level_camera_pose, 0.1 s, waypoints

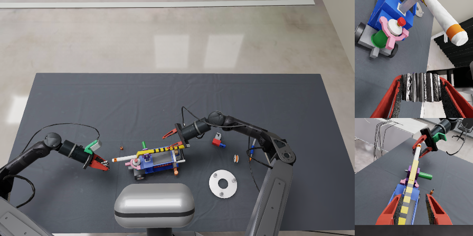R -27 951 360, -85 44 -28, -40 -22 89, 41. L -291 1021 275, 83 48 -29, 20 -73 -65, 42. Camera 1208, 2 89 45, 100 -2 0
R493738340415544472460478589041 L427755319583548471520427435042

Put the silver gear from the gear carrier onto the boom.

R510750343414545475472499596040 L427755319583548472519427434000
